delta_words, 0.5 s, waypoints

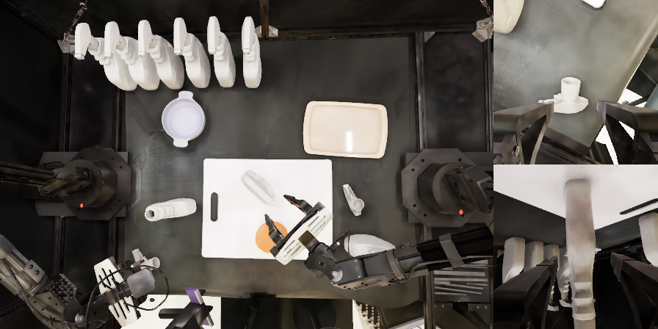R 25 724 -56, -49 72 49, -71 0 -71, 57. L -324 767 -232, 19 98 10, 47 0 -88, 49. Camera 856, -7 100 7, 100 7 0

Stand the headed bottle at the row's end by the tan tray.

R right 0 open 1 L left 9 down 20 away 5 tipaway 4 cw 4 tipright 2 open 1
